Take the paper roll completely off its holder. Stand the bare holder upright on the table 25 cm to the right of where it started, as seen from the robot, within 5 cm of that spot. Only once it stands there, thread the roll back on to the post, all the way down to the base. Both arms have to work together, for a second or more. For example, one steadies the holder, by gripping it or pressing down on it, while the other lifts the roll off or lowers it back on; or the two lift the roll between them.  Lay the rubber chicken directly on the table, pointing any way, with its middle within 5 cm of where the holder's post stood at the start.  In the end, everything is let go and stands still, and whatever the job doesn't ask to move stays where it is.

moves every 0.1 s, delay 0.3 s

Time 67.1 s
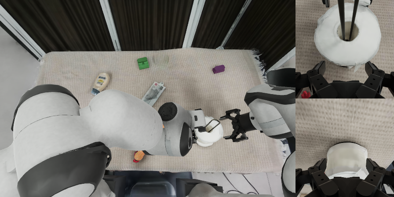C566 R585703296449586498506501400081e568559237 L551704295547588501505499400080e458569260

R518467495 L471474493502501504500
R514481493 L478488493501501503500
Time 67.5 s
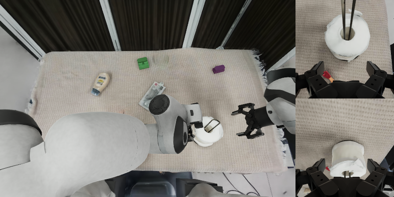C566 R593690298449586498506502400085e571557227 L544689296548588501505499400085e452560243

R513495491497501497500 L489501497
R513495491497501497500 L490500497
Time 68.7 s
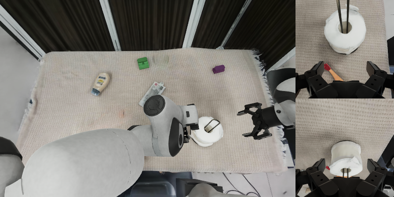C566 R596686296450586497505500400085e572557223 L539687294545589502504500400085e450558234

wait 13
L501499502
L501498502
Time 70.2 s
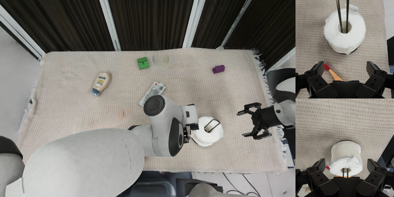C566 R596686296450586497505500400085e572557223 L539688294545589501504499400085e450558235

L501498502
L501499502
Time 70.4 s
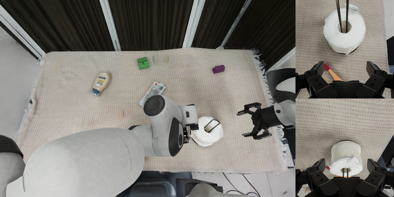C566 R596686296450586497505500400085e572557223 L539688293545589501504499400085e450558235

hold
hold
hold
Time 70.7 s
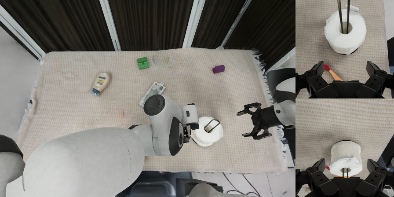C566 R596687296450586497505500400085e572557223 L539687294546589501504499400085e450558235

done
